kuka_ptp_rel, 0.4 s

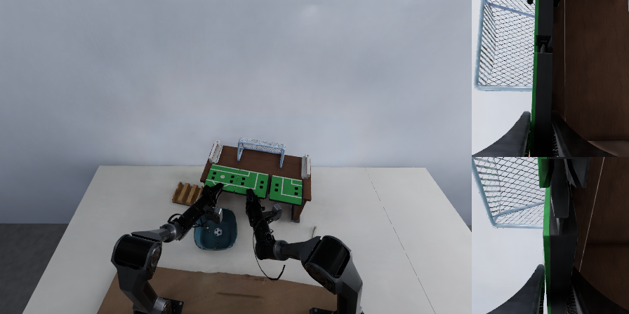R joints 52 111 -47 42 -67 69, 395 2 222, 97 25 0, 0 0 -100, 14. L joints -2 98 -35 29 -62 76, 413 123 223, 83 -56 0, 1 1 -100, 14. Camera -93 33 987, 66 4 -75, 7 -100 1

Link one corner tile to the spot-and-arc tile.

R: PTP_REL {A1 -0.24, A2 -0.14, A3 -0.13, A4 0.19, A5 0.37, A6 -0.20}
R: GRIP(53.0)
L: PTP_REL {A1 0.21, A2 0.13, A3 -0.14, A4 1.02, A5 -0.22, A6 -0.33}
L: GRIP(52.6)
